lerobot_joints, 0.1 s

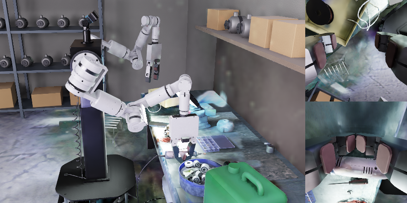R joints 145 -106 -71 -70 151 -118 -107, 506 -380 9, 1 -1 -100, -100 -3 -1, 14. L joints -150 -73 113 -105 -69 148 -22, 443 440 259, -8 -2 -100, -65 -76 7, 102. Camera 134 -1829 914, 13 93 -34, 99 -14 0
{"right_j1.pos": 144.7, "right_j2.pos": -106.1, "right_j3.pos": -70.8, "right_j4.pos": -70.0, "right_j5.pos": 150.9, "right_j6.pos": -118.3, "right_j7.pos": -107.4, "right_grip.pos": 14, "left_j1.pos": -149.5, "left_j2.pos": -72.8, "left_j3.pos": 112.8, "left_j4.pos": -105.4, "left_j5.pos": -69.4, "left_j6.pos": 148.1, "left_j7.pos": -22.2, "left_grip.pos": 100}

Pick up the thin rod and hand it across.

{"right_j1.pos": 144.5, "right_j2.pos": -106.1, "right_j3.pos": -70.7, "right_j4.pos": -70.0, "right_j5.pos": 151.0, "right_j6.pos": -118.0, "right_j7.pos": -107.4, "right_grip.pos": 14, "left_j1.pos": -149.5, "left_j2.pos": -72.8, "left_j3.pos": 112.8, "left_j4.pos": -105.4, "left_j5.pos": -69.4, "left_j6.pos": 148.1, "left_j7.pos": -22.2, "left_grip.pos": 100}
